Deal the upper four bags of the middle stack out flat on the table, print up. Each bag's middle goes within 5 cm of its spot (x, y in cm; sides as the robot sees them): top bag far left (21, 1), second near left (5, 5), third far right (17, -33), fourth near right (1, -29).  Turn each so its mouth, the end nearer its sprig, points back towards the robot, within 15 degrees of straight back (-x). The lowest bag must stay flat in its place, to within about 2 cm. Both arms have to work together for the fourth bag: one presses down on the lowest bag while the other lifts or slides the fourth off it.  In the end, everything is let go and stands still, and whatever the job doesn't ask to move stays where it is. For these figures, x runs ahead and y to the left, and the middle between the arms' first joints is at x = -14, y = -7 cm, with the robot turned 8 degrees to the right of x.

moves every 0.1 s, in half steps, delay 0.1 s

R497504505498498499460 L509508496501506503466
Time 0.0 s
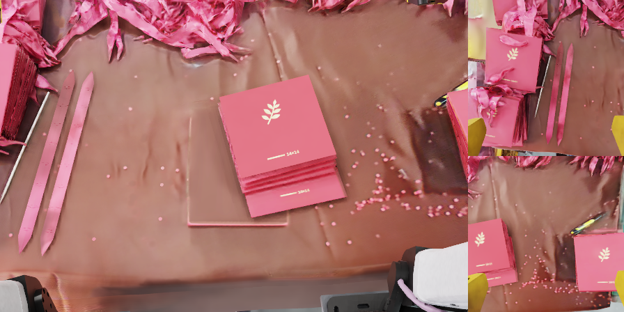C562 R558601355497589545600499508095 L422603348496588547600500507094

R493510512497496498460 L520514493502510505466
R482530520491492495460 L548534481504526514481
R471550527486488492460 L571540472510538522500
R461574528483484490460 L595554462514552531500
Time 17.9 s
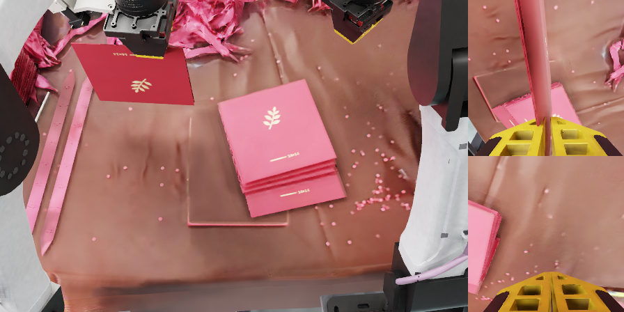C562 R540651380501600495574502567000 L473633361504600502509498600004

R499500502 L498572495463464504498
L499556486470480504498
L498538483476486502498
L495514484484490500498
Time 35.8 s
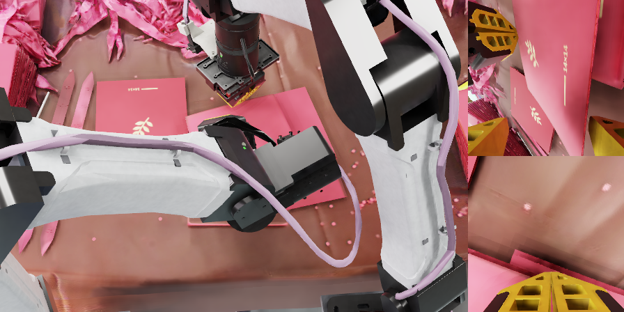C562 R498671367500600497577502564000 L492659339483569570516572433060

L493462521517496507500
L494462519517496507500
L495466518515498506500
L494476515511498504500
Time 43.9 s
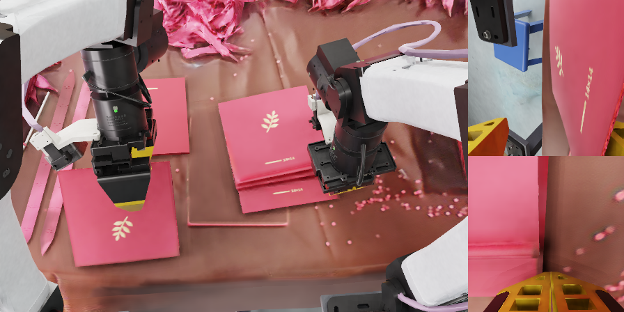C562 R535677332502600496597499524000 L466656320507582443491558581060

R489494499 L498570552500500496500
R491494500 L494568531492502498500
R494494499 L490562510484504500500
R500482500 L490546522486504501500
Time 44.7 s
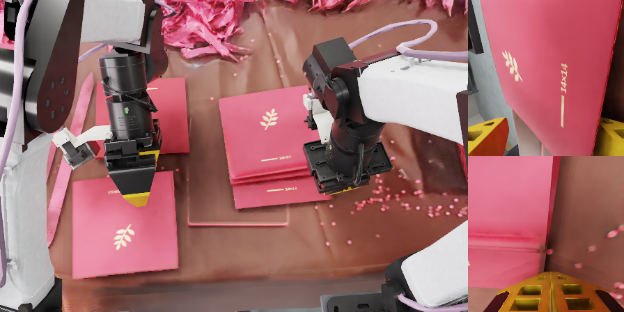C562 R533675332499600495597502526000 L465673329508573432493569572060

R485426514505408498500 L485482522516552468500
R470426517504388498500 L479458509527582453500
R461432519505378496500 L475434511541604440500
R453448517503372495500 L467414513549622434500
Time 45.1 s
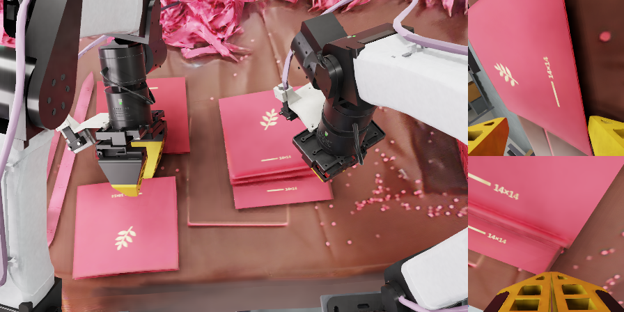C562 R528667335498600499578502563000 L463671332505576435523562575060

R452462516500372491500 L462408515555636432500
R449480517501372489500 L451416514552646440500
R446486518503372490500 L443426511549652450500
R460494514503392490500 L436434516549658459500
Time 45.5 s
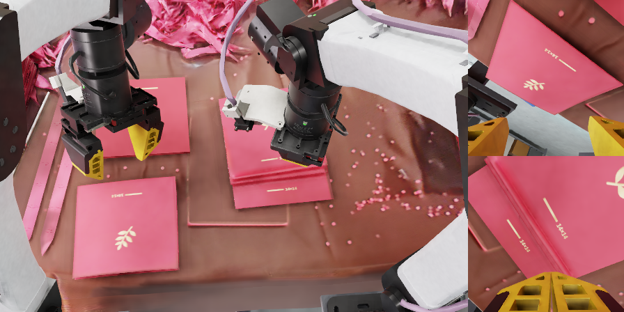C562 R518662338499600500526501597000 L458656332500590456580526553060

R473496512504414493500 L428438521549662466500
R492494509506446494500 L423442526550662478500
R501490510505470496500 L425446531550660485500
R505488512505484496500 L426450529549638495500
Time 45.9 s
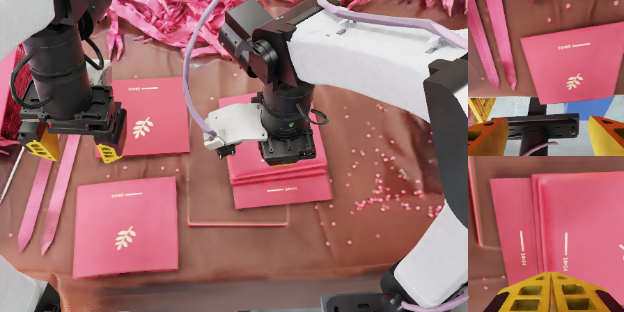C562 R513664338500600499486501599000 L448646330494598479599503487060

R507488511505492496500 L428456526546616503500
R507488511505494496500 L444466526540582507500
R507488511505496496500 L461474528533558507500
R508488509503498495500 L480482535525536505500
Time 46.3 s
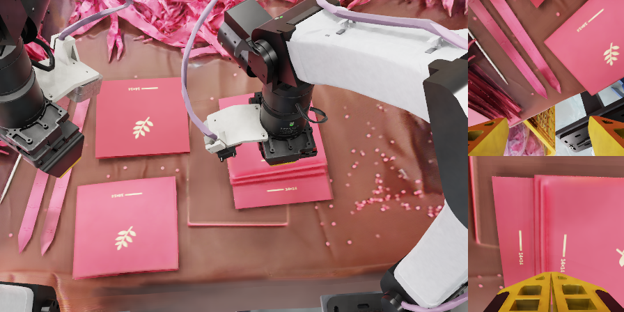C562 R512663338500600500481500598000 L438640328492600498580506440060

R509492505 L489490535520520505500
R509496500 L494492535519510504500
R509500496 L496492535520504502500
R505500496 L496490535520502502500
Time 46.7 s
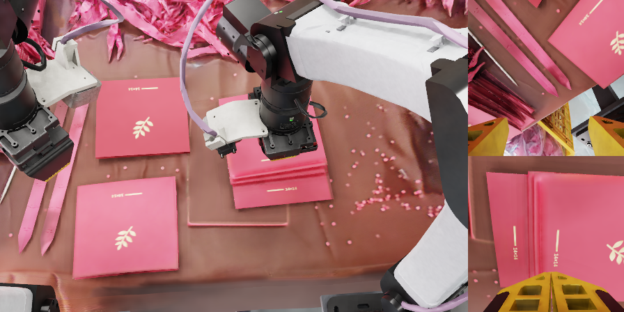C562 R513662340502600502480499598000 L436640328491600500573507432060

L496490535520502502500
L497490530518500501500
L498492524515500502500
L498494515509500500500
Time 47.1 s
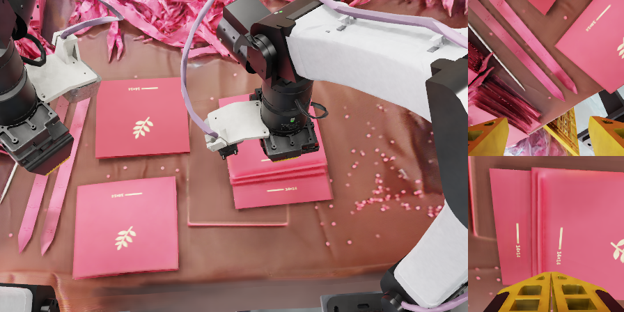C562 R513662339503600501480499598000 L436639331490599506572511431060

L500496509
hold
hold
hold
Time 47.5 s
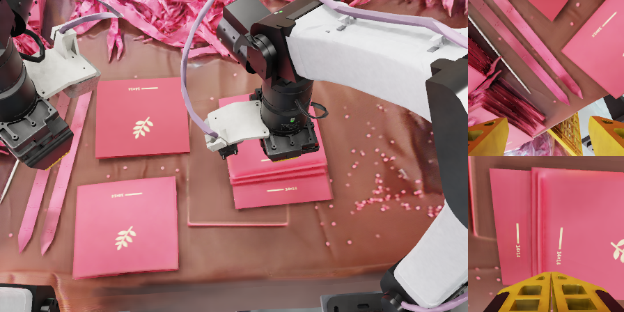C562 R513662339503600501480499598000 L436639332490599509572514432060

hold
R494506494504506505500
R490514490509512508500
R496536466508512507500
R500550443506508506500
R506552446502506501500
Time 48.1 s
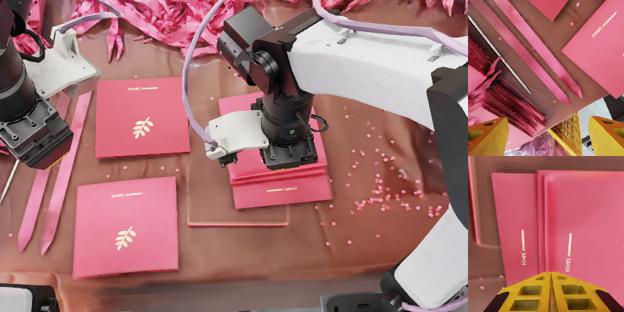C562 R513666335502600502483498599000 L436639332490599509572514432060

R508550461500504500500
R503532486503506502500
R500520496
R498510499
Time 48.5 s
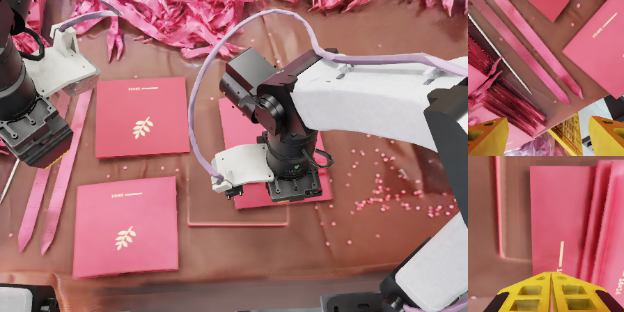C562 R515673329503600500485500599000 L436638333490599509572514432060

R498506499
R500506496
R503506495
R503506495
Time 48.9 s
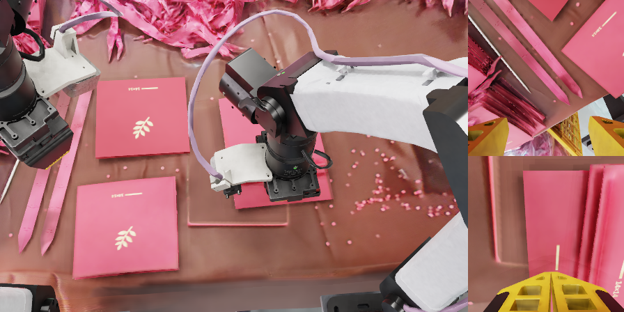C562 R515673329502600502486499599000 L436639332490599509572513432060

R502504497
hold
hold
hold
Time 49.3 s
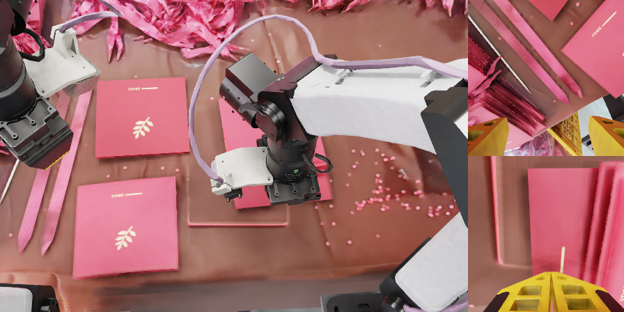C562 R515674329503600502486499599000 L436639332490599509572513432060

hold
hold
hold
hold
R501500498498500499540 L500500500502500501460
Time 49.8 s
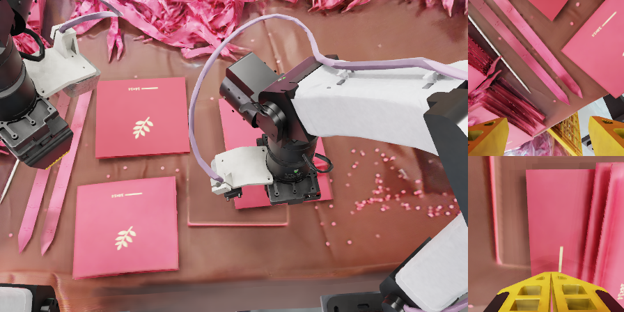C562 R515674329502600502486498599000 L436639332490599509572513432060

R501500498498498499540 L500500500502500501460
R501500498498500499540 L500500500500500500460
R501500498498500499540 L500500500500500500480
R501500498498500499540 L500500500501500498494
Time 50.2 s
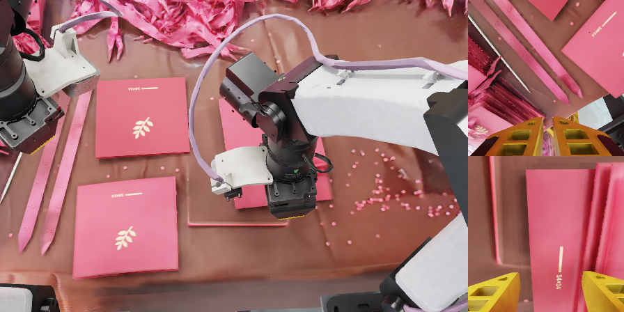C562 R515674329502600502486498599055 L436639332490599509572513432003

R499500502500500500529
R497500505502500501513
R497500505502500501505
R497500505
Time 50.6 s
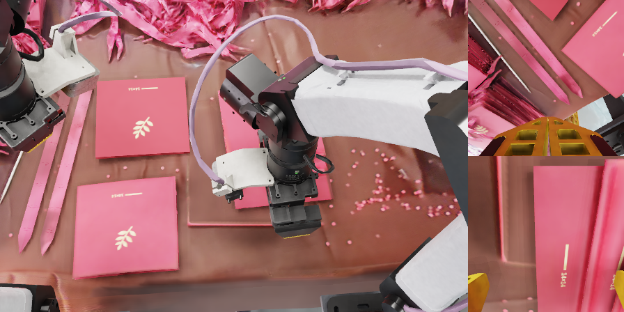C562 R515673328503600501485499599093 L435639332490599509572513432000

R497500505
R497500505
R498500503
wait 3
L515506502504504500500
L530512501507510499500
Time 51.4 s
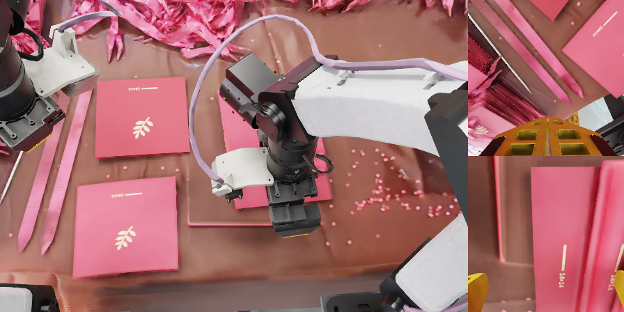C562 R515673328503600502485499599093 L435639333490599509572514432000

R514488503496500500500 L567528504516524500500
R528476507493500501500 L597540507522534498500
R548450537487498499500 L621550514531542499500
R560430557480496498500 L628550522537542500500
